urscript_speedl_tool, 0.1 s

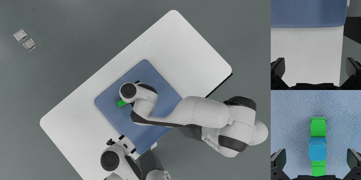R -34 1253 132, -1 100 2, 44 3 -90, 85. L -79 1116 -155, 4 100 -3, 67 -5 -74, 85. Camera 1402, 0 99 14, 100 0 0

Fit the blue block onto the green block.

speedl(in_tool([0.000, 0.000, 0.000, 0.00, 0.00, 0.00]), a=5) # right
rq_move(0) # right
speedl(in_tool([0.000, 0.000, 0.000, 0.00, 0.00, 0.00]), a=5) # left
rq_move(0) # left
